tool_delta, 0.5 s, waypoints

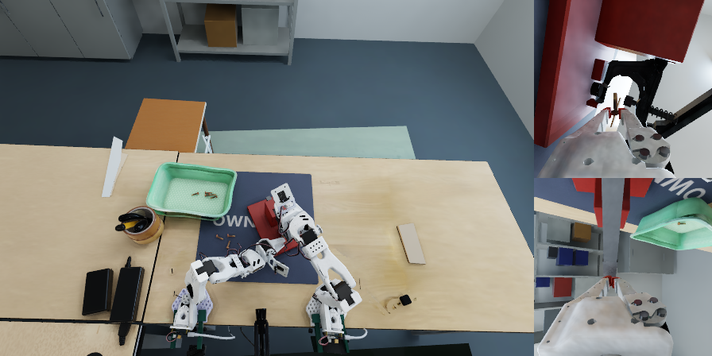R 37 693 336, -44 45 77, -86 2 -51, 0. L 70 811 273, 83 21 51, 5 -95 30, 8. Camera 871, 2 85 52, 100 -2 0

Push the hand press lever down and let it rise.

R524498523500499500500 L500500500500500500492
